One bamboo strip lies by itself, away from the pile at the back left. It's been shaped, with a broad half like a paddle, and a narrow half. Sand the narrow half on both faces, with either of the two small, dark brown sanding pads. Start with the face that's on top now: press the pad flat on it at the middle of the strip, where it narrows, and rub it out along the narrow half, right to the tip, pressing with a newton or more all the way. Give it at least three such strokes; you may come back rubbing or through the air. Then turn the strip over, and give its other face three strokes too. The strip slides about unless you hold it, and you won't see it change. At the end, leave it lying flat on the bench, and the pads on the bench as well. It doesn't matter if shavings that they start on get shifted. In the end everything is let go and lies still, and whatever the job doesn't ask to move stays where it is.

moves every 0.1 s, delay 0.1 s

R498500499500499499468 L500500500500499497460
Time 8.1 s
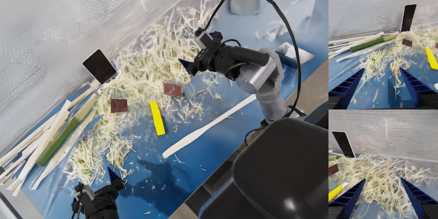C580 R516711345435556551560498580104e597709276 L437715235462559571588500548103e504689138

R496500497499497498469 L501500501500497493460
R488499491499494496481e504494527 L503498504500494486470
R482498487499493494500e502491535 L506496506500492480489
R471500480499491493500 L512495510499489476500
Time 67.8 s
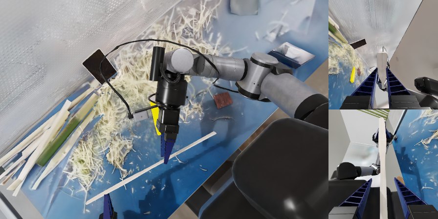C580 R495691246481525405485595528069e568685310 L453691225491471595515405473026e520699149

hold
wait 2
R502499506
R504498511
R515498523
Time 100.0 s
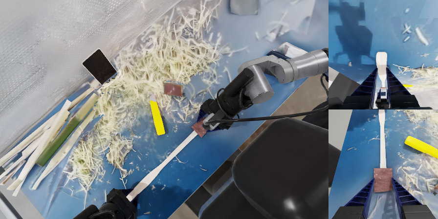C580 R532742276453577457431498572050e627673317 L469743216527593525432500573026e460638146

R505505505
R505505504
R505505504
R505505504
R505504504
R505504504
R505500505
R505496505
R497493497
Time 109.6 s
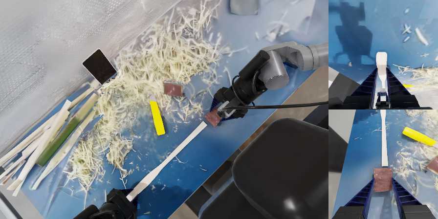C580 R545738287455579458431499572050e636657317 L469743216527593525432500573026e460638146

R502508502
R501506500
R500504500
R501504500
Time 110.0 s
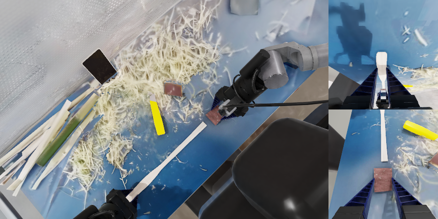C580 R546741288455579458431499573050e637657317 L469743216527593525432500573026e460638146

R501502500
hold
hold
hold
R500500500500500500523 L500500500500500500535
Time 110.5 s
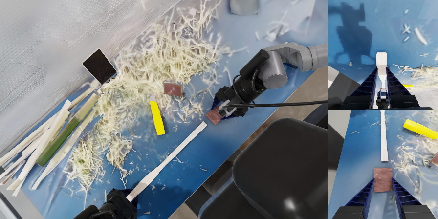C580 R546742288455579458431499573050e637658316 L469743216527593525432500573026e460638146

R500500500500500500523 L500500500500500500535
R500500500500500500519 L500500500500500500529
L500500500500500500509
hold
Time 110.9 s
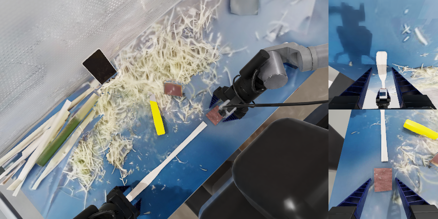C580 R546742288455579458431499573072e637658316 L469743216527593525432500573059e460638146

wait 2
R500497501 L503495502
R500494501 L506490505
R501487502 L515481515
R502481502 L523474523
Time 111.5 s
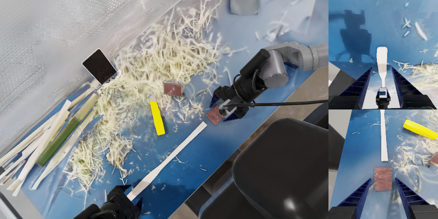C580 R546741288455579458431499573072e638656317 L471740218527593525431501572059e460636147

R505474505 L526469525
R507468507 L525468523
R508465510 L510473510
R509464510 L496479498
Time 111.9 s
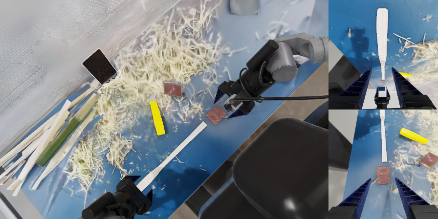C580 R549730291455579458432500573072e639643317 L480728226528593525431501572059e459630150

R509468510 L477490479
R509474509 L465497467
R507482506 L457505460498498501500
R505485503e525530485 L459506464498498501500
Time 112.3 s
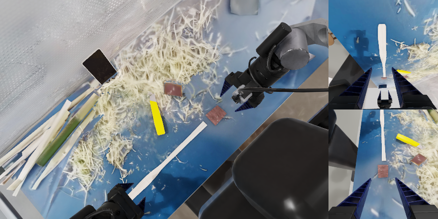C580 R552718294456579458431500572072e639626316 L472723219529592526433500574059e462612155

R504490504e523531486 L472504475
R500494504 L482503485
R500498500 L492501493
L498501497
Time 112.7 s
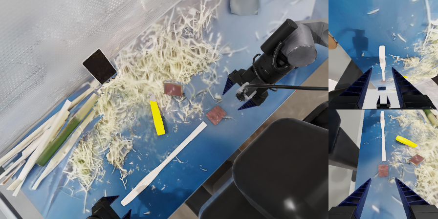C580 R553715295455579458431499573072e645634312 L462725210527593525432501573059e464610155

hold
hold
hold
hold
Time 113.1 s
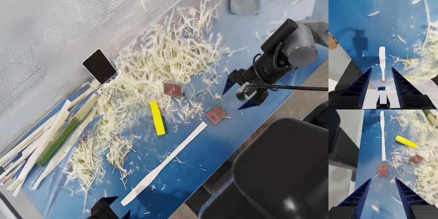C580 R553715295455579458431499573072e645634312 L462725209527593525432501573059e464610155

hold
hold
hold
hold
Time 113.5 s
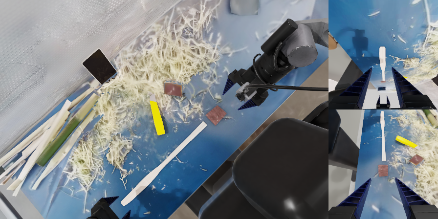C580 R553715295455579458431499573072e645634312 L462725209528593525432501573059e464610155

hold
hold
hold
hold
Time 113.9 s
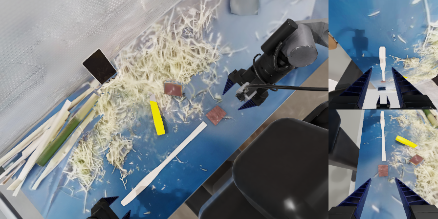C580 R553715295455579458431499573072e645634312 L462725209528593525432501573059e464610155

hold
hold
hold
hold
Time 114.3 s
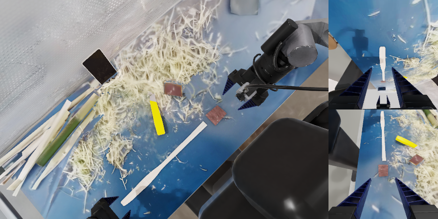C580 R553715295455579458431499573072e645634312 L462725209528593525432501573059e464610155

done
